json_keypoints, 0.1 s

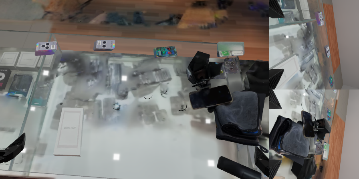R 372 -344 177, 79 18 -58, 25 -97 3, 103. L 383 417 143, 83 -26 -50, -31 -95 -3, 103. Camera 164 27 804, 49 3 -87, 7 -100 0
{"right": {"points": [276.8, -366.6, 246.9, 356.9, -285.0, 175.4, 387.4, -404.0, 179.5]}, "left": {"points": [283.9, 447.9, 203.4, 363.7, 358.8, 141.2, 402.1, 475.6, 144.8]}}

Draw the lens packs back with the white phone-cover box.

{"left": {"points": [252.5, 373.3, 143.5, 351.1, 295.7, 94.1, 371.6, 416.9, 97.6]}}
